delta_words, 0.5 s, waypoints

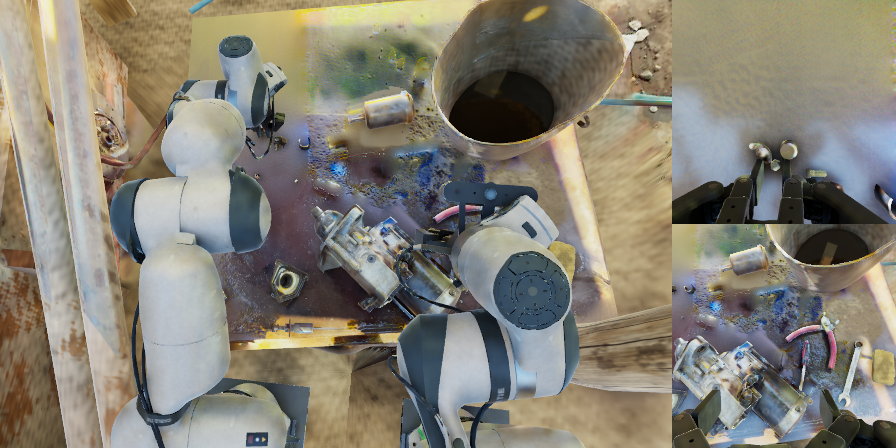R 180 750 231, 4 90 44, 100 0 -9, 89. L -230 1124 643, -1 100 1, 100 1 -9, 21. Camera 1139, -3 95 32, 100 3 0

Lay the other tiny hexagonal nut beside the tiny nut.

R open 1 L right 1 down 1 tipnear 1 cw 1 tipright 1 close 1
